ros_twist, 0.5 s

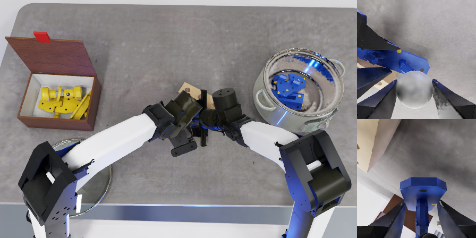R 386 -18 49, 34 70 -62, -87 -1 -49, 36. L 358 22 98, 49 -1 -87, -33 93 -19, 39. Camera 2 1 882, 41 0 -91, 1 -100 1

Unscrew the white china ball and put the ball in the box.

right_twist: {linear: {x: -0.001, y: 0.000, z: 0.000}, angular: {x: 0.00, y: 0.00, z: 0.00}}
right_gripper: {position: 0.000}
left_twist: {linear: {x: -0.001, y: 0.000, z: 0.003}, angular: {x: -0.96, y: 0.02, z: 1.72}}
left_gripper: {position: 0.000}
